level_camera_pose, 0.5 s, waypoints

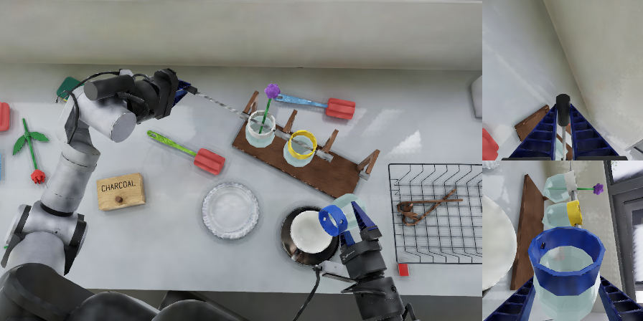R 247 854 115, -27 21 94, 17 -95 26, 76. L -141 844 431, 43 70 57, 33 -71 62, 18. Camera 1002, 0 96 27, 100 0 0
R562713279473521594517405526076 L465711358543570557533429562018

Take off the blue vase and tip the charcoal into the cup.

R560713278473522594490402519035 L465711358543570557533429562000
